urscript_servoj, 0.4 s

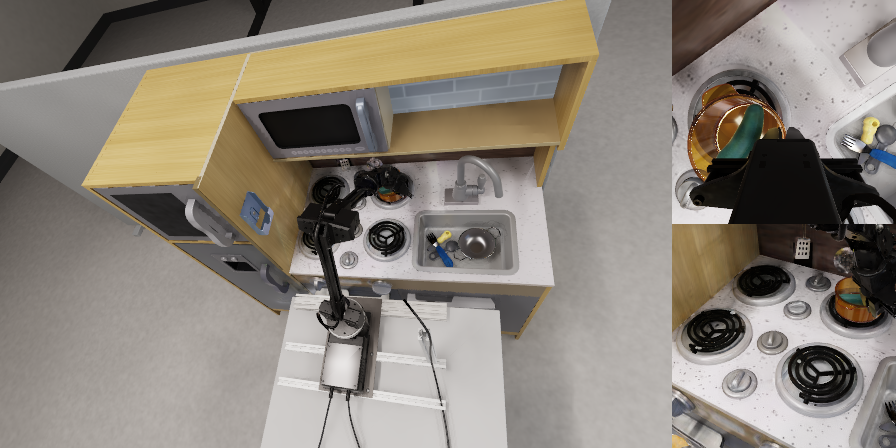R joints -12 19 16 -9 35 29, 374 -99 136, 33 -18 -93, -56 -83 -3, 6. Camera -198 -251 988, 45 32 -83, 16 -95 -28
servoj([-0.2061, 0.3280, 0.2810, -0.1532, 0.6029, 0.4981])
rq_move(229)

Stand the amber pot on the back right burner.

servoj([-0.1906, 0.3874, 0.2822, -0.1623, 0.5386, 0.5152])
rq_move(255)
